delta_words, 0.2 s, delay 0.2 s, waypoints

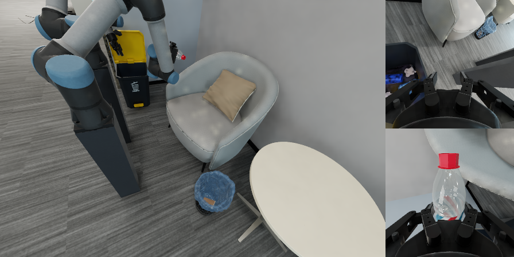R -87 462 1165, 35 35 87, -24 93 -27, 62. L -573 603 1370, 45 79 -41, -8 -42 -90, 53. Camera 1242, 8 74 67, 99 -11 0

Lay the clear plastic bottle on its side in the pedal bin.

R right 0 tipaway 0 close 40 L right 51 up 21 away 9 tipaway 2 cw 6 tipleft 4 open 1
